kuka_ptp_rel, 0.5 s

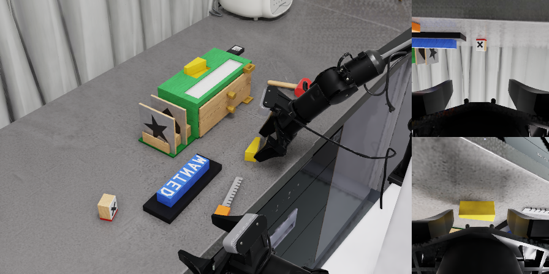R joints 49 89 -50 -28 22 43, 289 -46 38, 54 28 -80, -46 89 1, 85. L joints 0 0 1 7 12 -9, 184 303 105, 99 2 -14, -2 100 -3, 89. Camera -188 752 806, 49 -60 -63, -78 -63 0

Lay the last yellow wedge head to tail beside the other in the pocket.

R: PTP_REL {A1 -0.15, A2 1.49, A3 0.34, A4 -2.26, A5 -1.61, A6 2.35}
R: GRIP(84.9)
